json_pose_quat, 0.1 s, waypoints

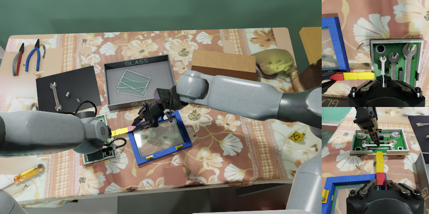R 425 117 39, -16 65 -74, 97 24 0, 20. L 392 233 46, 26 7 -96, -24 97 1, 5. Camera 117 26 916, 41 -1 -91, -4 -100 0
{"right": {"position": [0.425, 0.117, 0.039], "rotation": [0.281, -0.574, -0.737, -0.222], "gripper": 0.020}, "left": {"position": [0.392, 0.233, 0.046], "rotation": [0.133, -0.118, 0.984, 0.019], "gripper": 0.005}}

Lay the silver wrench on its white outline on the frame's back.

{"right": {"position": [0.425, 0.118, 0.039], "rotation": [0.284, -0.575, -0.734, -0.223], "gripper": 0.000}, "left": {"position": [0.395, 0.232, 0.044], "rotation": [0.135, -0.120, 0.983, 0.018], "gripper": 0.000}}
